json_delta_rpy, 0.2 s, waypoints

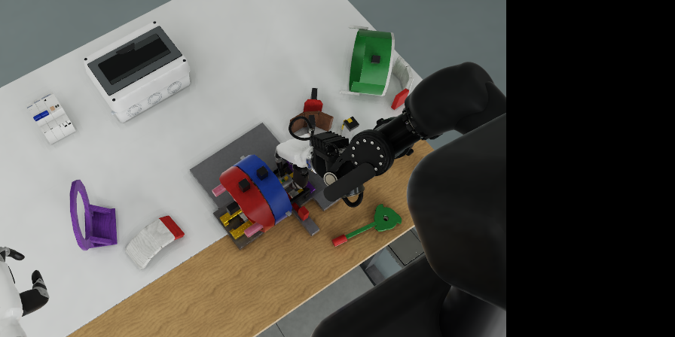R 410 -73 56, -14 66 -74, 99 8 -12, 22, tips -110 116 151, -124 163 166, -106 114 121, -122 112 104, -143 110 95. L 416 408 291, 46 -64 -61, 88 24 42, 25, tips 48 113 187, 51 175 197, 52 125 145, 71 130 131, 93 133 126. Camera 27 244 1173, 36 -22 -91, -52 -85 0

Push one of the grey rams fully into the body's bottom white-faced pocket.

{"right": {"position": {"x": 0.1, "y": 7.2, "z": 1.0}, "rotation": {"roll": 0.1, "pitch": -0.1, "yaw": 0.0}, "grip": 0.00, "thumb": {"thumb_x": -0.1, "thumb_y": -0.1, "thumb_z": 0.0}}, "left": {"grip": 0.31, "thumb": {"thumb_x": 0.1, "thumb_y": 0.9, "thumb_z": -0.1}}}
